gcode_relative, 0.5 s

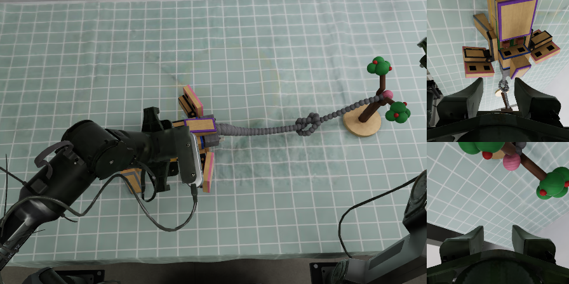R 424 -500 207, 45 -19 -87, 70 68 22, 38. L 246 48 230, 32 -41 -86, 95 12 29, 45. Camera 3 -12 856, 38 -1 -93, -3 -100 0

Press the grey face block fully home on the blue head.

T1 G91 G1 X0.0 Y0.0 Z0.0 A0.0 B0.0 C0.0 S38.4
T2 G91 G1 X39.2 Y58.8 Z19.0 A-2.1 B-2.8 C12.0 S60.3
